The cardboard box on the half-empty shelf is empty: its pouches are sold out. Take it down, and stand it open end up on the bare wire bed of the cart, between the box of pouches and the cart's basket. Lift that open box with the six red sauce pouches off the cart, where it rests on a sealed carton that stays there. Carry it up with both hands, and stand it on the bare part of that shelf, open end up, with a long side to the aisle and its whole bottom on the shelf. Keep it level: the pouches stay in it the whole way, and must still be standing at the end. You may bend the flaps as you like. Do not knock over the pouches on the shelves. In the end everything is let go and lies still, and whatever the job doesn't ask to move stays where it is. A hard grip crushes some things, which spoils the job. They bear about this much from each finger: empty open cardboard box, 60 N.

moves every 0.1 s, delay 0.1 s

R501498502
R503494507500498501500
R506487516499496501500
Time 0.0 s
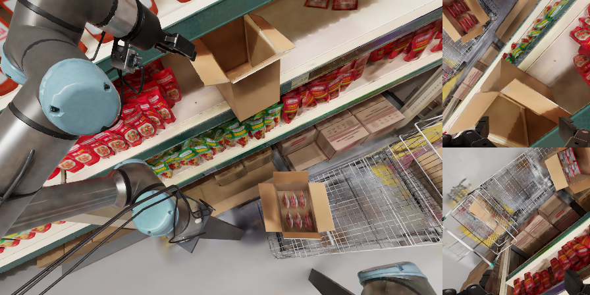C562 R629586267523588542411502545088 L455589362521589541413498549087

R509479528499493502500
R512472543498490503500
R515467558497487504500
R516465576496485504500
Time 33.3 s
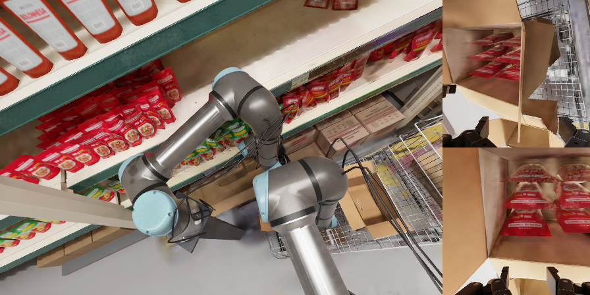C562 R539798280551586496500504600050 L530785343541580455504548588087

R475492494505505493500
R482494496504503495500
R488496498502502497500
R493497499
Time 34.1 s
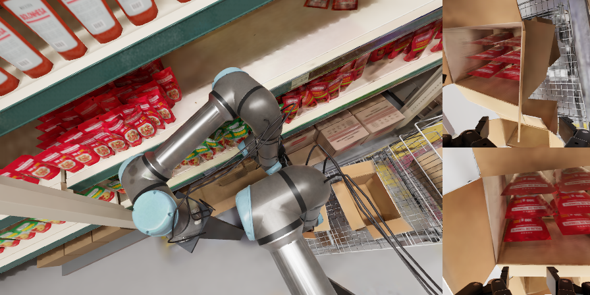C562 R533796278556583497504500600050 L530785343541580455504548588087

hold
hold
R500505497500500498500 L499502499501500498482
R499509493500500495500 L498505497501499497482
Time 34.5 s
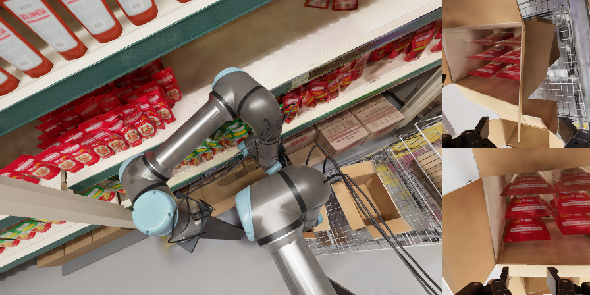C562 R532796279556583497504500600050 L530785343541579455504547588087

R499514489500500493500 L498507496501499496482
R499518485500500492500 L497509495501498496490
R500515486500500493500 L497507496501498497493
R500516486500500493500 L497507495501498497483
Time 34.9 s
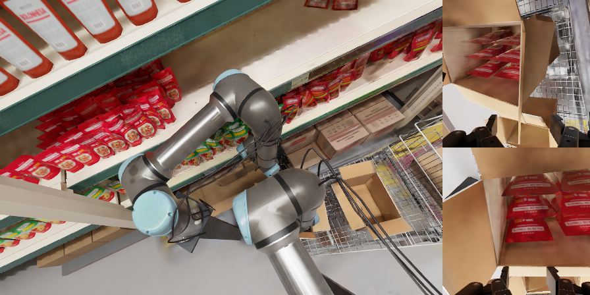C562 R532799277561579498504499600050 L530787342544579456505546588069

R500516485499500493500 L497508495502498497483
R499518484499500492500 L497508494502498497483
R499519483499500491500 L497509494502498496490
R499515486500500493500 L497507495502499497494
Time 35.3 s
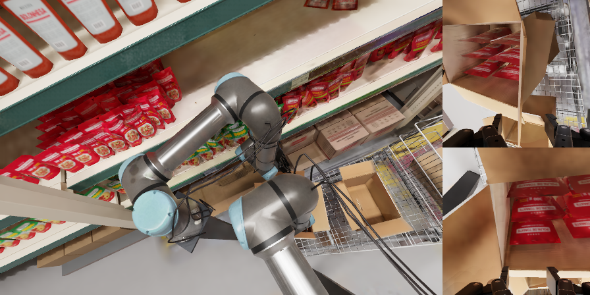C562 R531803273566575498505499600050 L529789340547578459504545589052

R499516485500500492500 L497507495501499497491
R500516485500500492500 L498507495501499498491
R500518484500500492500 L498507495501499498491
R500519483499500491500 L499507496
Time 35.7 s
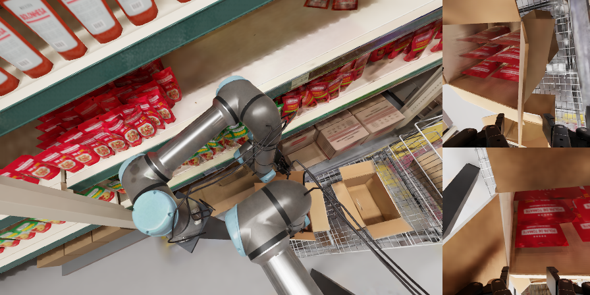C562 R531806270571571498505499600050 L528791339549577460504544590044

R500515486499500493500 L500505497
R499516486499500493500 L500507497501499499493
R499516486499500492500 L500509496501499499493
R499516487500500493500 L500509496500499499493
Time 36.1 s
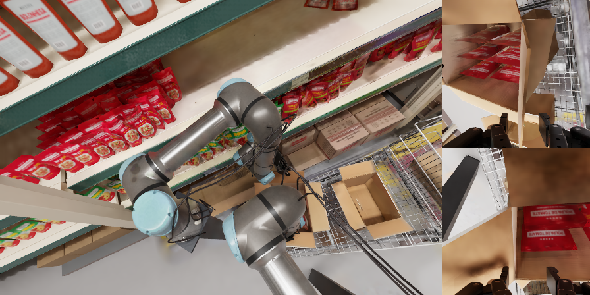C562 R530810267575566497505499600050 L528792338550577461504543590040

R499515488500500493500 L500513494500500499484
R498515490500500494500 L500516493500500500490
R499513492500500495500 L500515492500500500491
R497514494499500496492 L501514493500500500485
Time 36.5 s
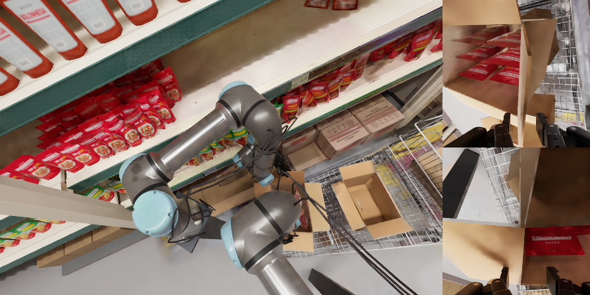C562 R529813265578563497505498600050 L528795337550577461504543590029

R496515495499499495492 L501512494500500500492
R497513496499499496492 L501509496500500500494
R496513497 L501506498500500500494
R496513497500500498490 L500503499
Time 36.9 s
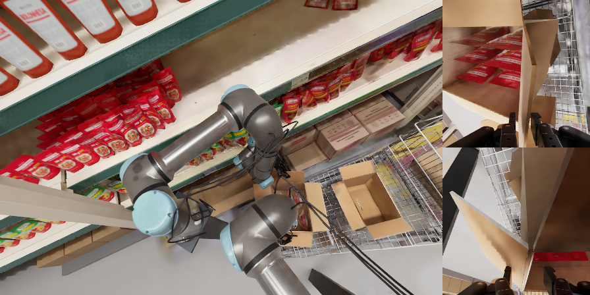C562 R528816265580560498504499600042 L528798336550577460504544590021

R498511497500500499460 L501502500500500500478
R499508497500500500460 L501501500501500500478
R500506497500500500460 L501501500501500500478
R501504497500500500465
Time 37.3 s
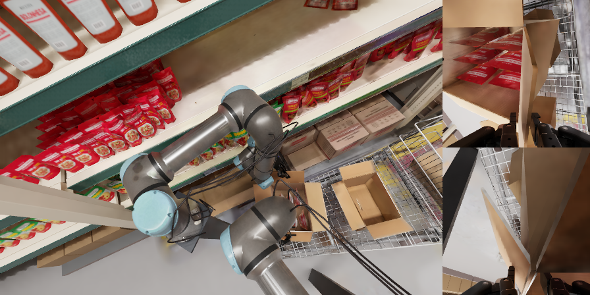C562 R527818265580560498504499600014 L528798336550577461504543590007

R501503498500500500480 L500500500500500500490
R502502499500500500493 L500500500500500500495
R501499499500500500493 L500498500499500500495
R501496499499500500493 L500495500499500501495
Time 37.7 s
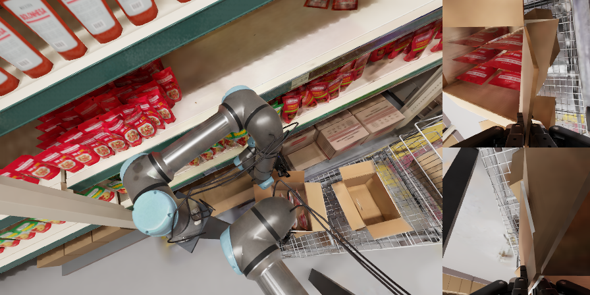C562 R527818264580560498504499600007 L528798335550577461504543590004

R501490499499500501493 L500491501
R500484499498500502493 L501486501498500502495
R500485499 L501487501
R500483500 L503484502
R501482499498500502493 L503482502499500501495
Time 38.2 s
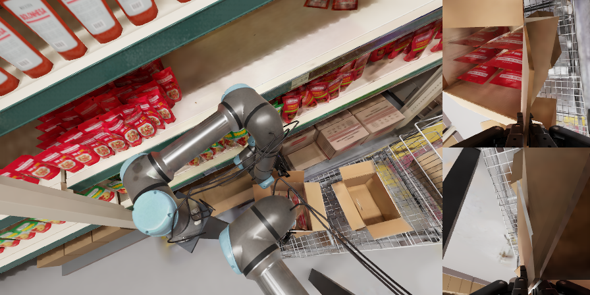C562 R527814264579561497504500600007 L528796335549578460503544589004

R501480499 L503480502499500502495
R501483499 L503483502
R501488499 L503487502
R501493499 L502492502
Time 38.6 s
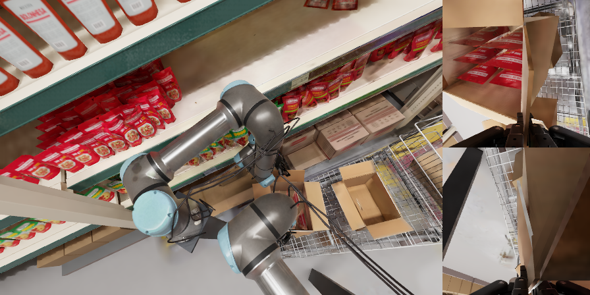C562 R527810264579562497504501600007 L528793335547578459503545589004

R501496500 L502494502
R501498499 L502496502
L502498502
L501499501
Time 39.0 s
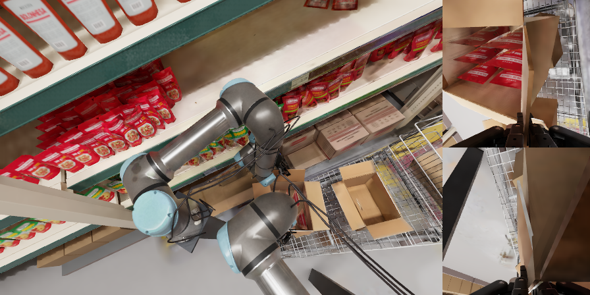C562 R527809264579562496504501600006 L528791336547578459502545589004

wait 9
R503497502500499501493 L499497503500499499495
R505492505500497501493 L497492505499497499495
R507487507499496501493 L495488508499495499495
R509484509499494500493 L494485509499494499495
